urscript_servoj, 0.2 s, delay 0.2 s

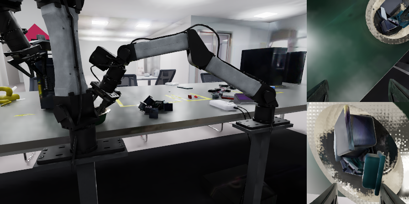R joints 67 151 140 -45 1 103, 248 278 71, 24 51 -83, -51 -66 -55, 48. L joints 43 94 89 -85 24 87, 256 458 205, 28 -29 -92, -70 -72 1, 67. Camera -446 277 237, 92 -32 -22, -33 -94 0
servoj([1.1776, 2.6349, 2.4447, -0.7847, 0.0229, 1.7963]) # right
rq_move(131) # right
servoj([0.7569, 1.6385, 1.5561, -1.4845, 0.4113, 1.5239]) # left
rq_move(81) # left

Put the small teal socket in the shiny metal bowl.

servoj([1.1754, 2.6322, 2.4680, -0.8117, 0.0188, 1.7964]) # right
rq_move(129) # right
rq_move(79) # left
